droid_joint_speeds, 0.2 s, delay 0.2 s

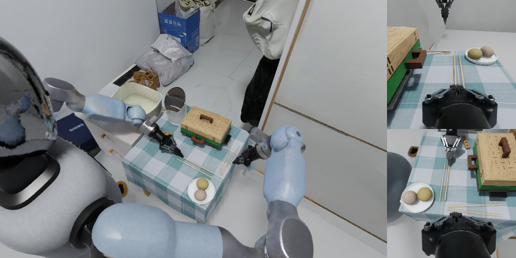R joints -2 37 -31 71 13 -4 -79, 511 -259 113, -4 50 -87, 100 8 0, 1. L joints -3 -55 76 -64 -56 -18 42, 475 -14 12, -1 -87 -49, -100 1 1, 3. Camera -26 -387 1001, 53 33 -78, 52 -86 0

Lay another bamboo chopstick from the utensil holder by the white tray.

[0.00, 0.00, 0.00, 0.00, 0.00, 0.00, 0.00, 0.98, -0.01, 0.01, 0.00, -0.02, 0.04, 0.00, -0.03, 0.83]
